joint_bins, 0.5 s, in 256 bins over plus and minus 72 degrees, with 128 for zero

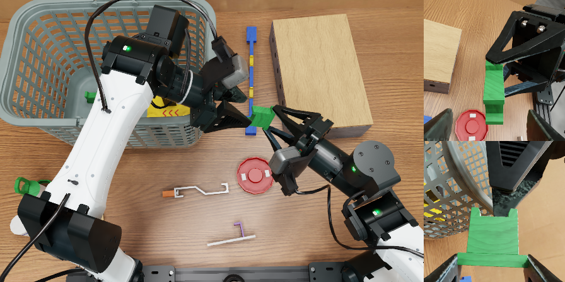R joints 23 50 27 20 -24 -65, 276 -60 288, 68 73 -6, 36 -26 89, 47. L joints -20 100 101 -75 57 50, 289 -2 311, -14 -84 -52, -94 -4 33, 55. Camera 21 35 895, 34 3 -94, -2 -100 -4

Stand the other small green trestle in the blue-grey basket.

128 128 128 128 128 128 9 122 126 120 142 127 119 151
